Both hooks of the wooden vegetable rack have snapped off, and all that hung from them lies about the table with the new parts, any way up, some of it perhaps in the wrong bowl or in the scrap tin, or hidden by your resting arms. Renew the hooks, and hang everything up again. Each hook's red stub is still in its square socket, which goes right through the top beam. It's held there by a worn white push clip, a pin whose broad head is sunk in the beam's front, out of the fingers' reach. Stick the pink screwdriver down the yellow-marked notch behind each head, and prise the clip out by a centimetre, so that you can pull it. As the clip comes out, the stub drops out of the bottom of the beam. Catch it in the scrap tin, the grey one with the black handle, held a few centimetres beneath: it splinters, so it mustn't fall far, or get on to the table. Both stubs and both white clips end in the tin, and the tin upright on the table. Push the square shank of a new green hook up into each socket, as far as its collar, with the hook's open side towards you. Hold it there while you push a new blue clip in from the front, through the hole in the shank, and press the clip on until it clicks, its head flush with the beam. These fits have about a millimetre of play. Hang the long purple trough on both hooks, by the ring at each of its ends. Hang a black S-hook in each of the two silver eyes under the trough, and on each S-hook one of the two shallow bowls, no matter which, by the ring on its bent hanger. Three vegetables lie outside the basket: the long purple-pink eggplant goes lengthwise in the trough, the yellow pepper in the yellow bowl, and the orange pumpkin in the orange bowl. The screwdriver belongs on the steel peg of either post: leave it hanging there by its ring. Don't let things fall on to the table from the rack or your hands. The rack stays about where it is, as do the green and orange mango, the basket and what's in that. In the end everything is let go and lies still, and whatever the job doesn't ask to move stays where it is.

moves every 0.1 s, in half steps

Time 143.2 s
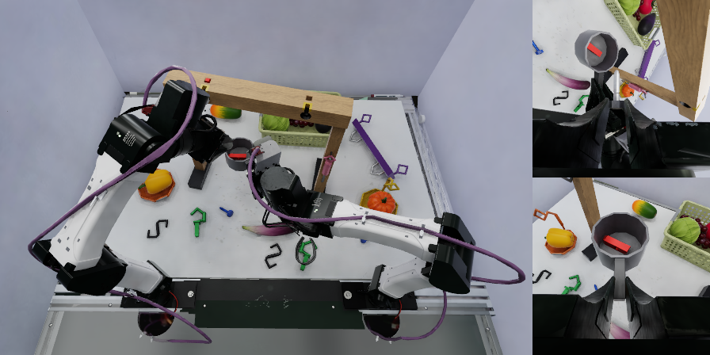C560 R492676360452525584587502549014 L479646359527570566556433548021

R460528451503496499490 L492560502467486496490
R452514444504494500490 L492568505463486498490
R460514451503494499490 L494562501468488499490
R479514473 L493562503463488498490
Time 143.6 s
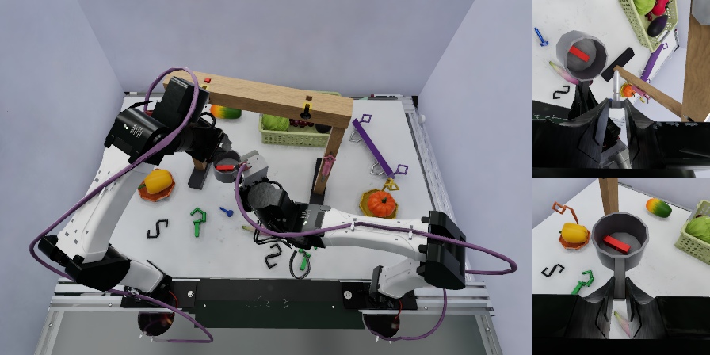C560 R484678353448524582584502553014 L478652361525577559552438559021

R498508492 L491562504462486497490
R506500499 L490564505462484497490
R504500498 L492558505466486498490
R504500498 L494548499471488498490
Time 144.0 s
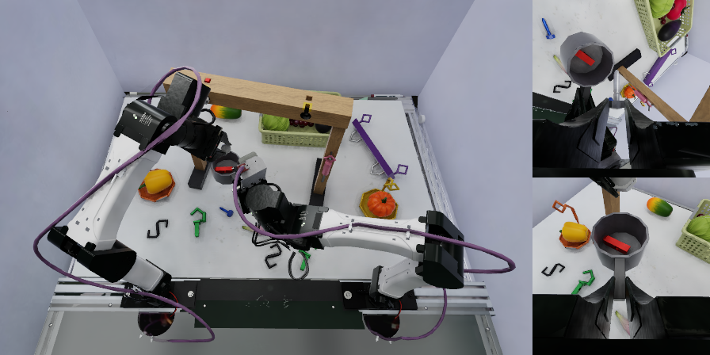C560 R484678353448524582585502553014 L476658364524583550547445569021

R505500496 L493544496475490498490
R505502496 L490544496476490501490
R505502496 L492542497477490502490
R503502495 L492542497477490502490
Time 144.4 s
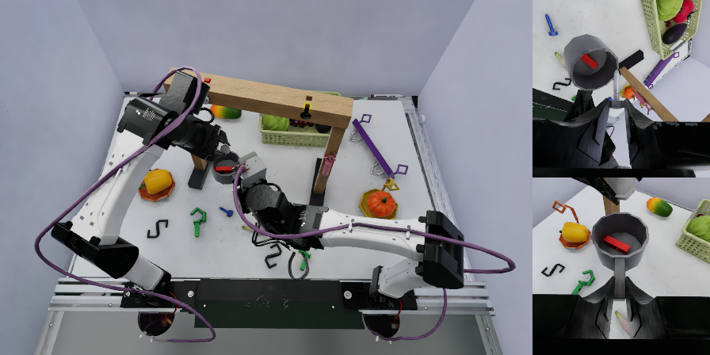C560 R484678353448524582585502553014 L476660365523586546544449574021

R503502495 L492542497477490502490
R503502495 L492536495482492503490
R503502495 L492530490485494502490
R503502495 L493528489485496502490
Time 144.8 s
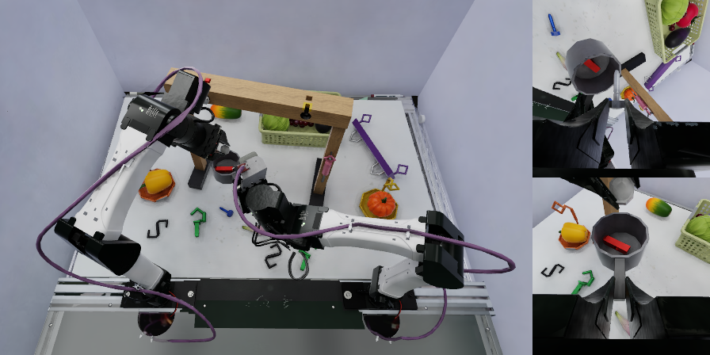C560 R484678353449523583585502552014 L475662366522587544543451576021

R503502495 L495526490486496503490
R500502496 L495524490486496503490
R502502497 L495524490486496503490
L495524490486496503490
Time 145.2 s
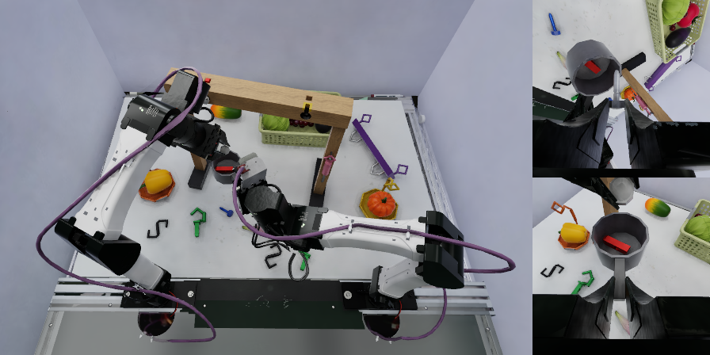C560 R484678352449523583586502552014 L475662366522587543543451576021

L495524490488496504490
L495522490488496504490
L495522490488496504490
L495522490489496503490
L496522488489496503490
L496522488489496503490
L495522490489496503490
L495520490489496503490
L496520491489496503490
L495520490489496503490
L495520490489496503490
L495520490489496503490
L495520490489496503490
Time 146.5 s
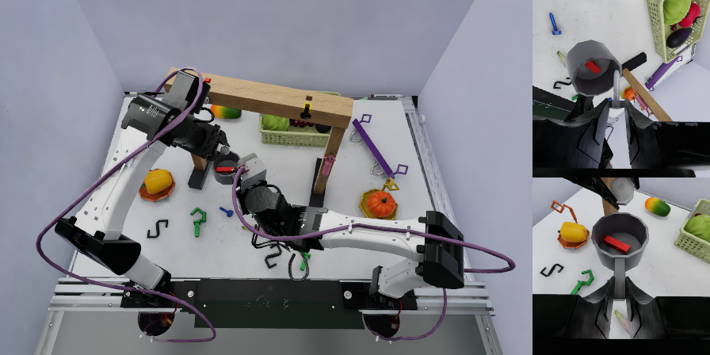C560 R484678352449523583586501552014 L475663366522588543543452576021

L495520490489496503490
L496520491489496503490
L495516492492498502490
L498510496494498501490
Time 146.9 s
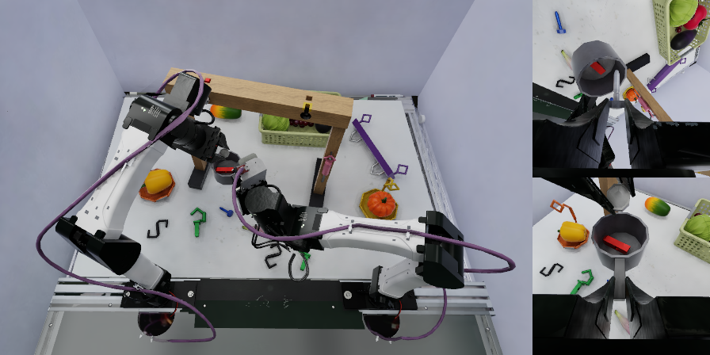C560 R484678352449524583586501552014 L475664365521589540542455579021

L499508497
L499506497
L499506497
L499504497
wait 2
L502512501
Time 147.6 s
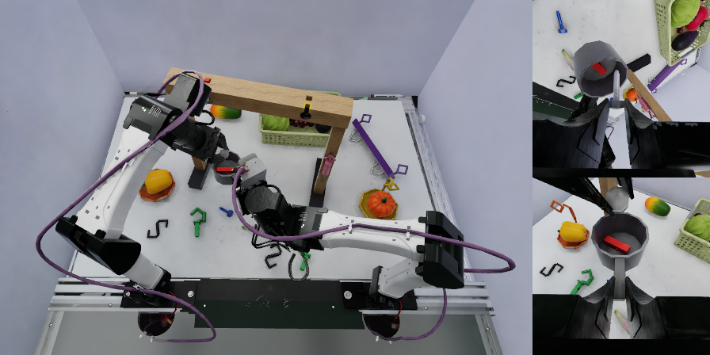C560 R484678352449524583586501552014 L474665365521589540542455579021

L504522505501500498490
L506530506
L506524509507500497490
L505510510513500494490
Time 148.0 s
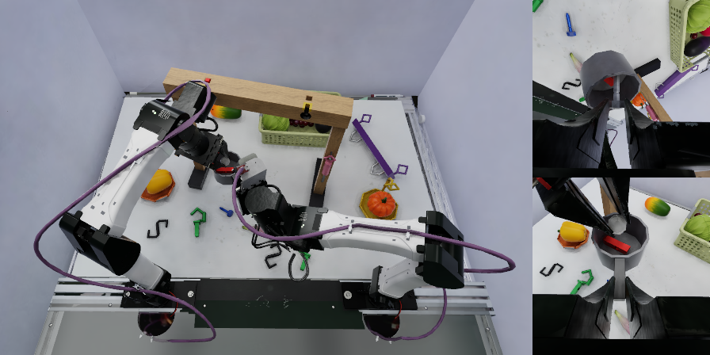C560 R484678352449524583586501552014 L474673364518592535543461582021

L506500509514500492490
L506494509514500492490
L506492509511500493490
L506496506510500495490
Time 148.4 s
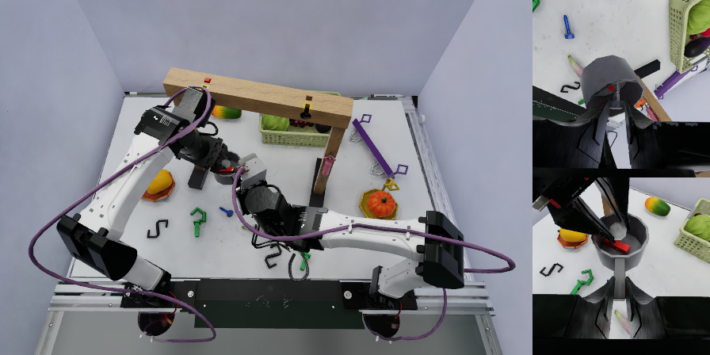C560 R484678352449524583586501552014 L474676364519591536542459581021

L503498502509502496490
L502498501508502495490
L503494502508502495490
L503492502508502495490
